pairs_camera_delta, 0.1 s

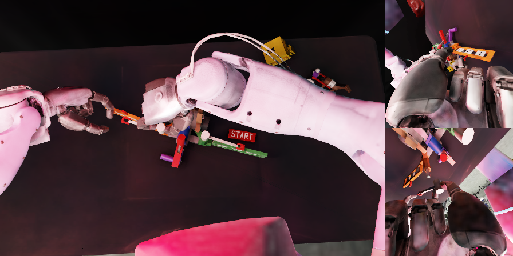R -72 2 772, -9 35 93, 95 31 -3, 16, tips -49 -76 197, -45 -100 197, -28 -75 101, -8 -76 93, 11 -84 84. L -209 -13 822, 57 52 64, 8 -81 59, 27, tips -48 77 195, -46 114 194, -28 79 97, -7 80 91, 12 87 82. Camera 946, 0 -20 -98

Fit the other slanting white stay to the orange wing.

R: position x=-3 y=-7 z=-2 rotation rx=-0.4 ry=+0.0 rz=-0.5 grip=-16 index index_x=+0 index_y=+0 index_z=+0 | L: position x=-1 y=-5 z=+3 rotation rx=+3.0 ry=-1.9 rz=+2.4 grip=-1 thumb thumb_x=+0 thumb_y=+0 thumb_z=+0 index index_x=+0 index_y=+0 index_z=+0 middle middle_x=+0 middle_y=+0 middle_z=+0 ring ring_x=+0 ring_y=+0 ring_z=+0
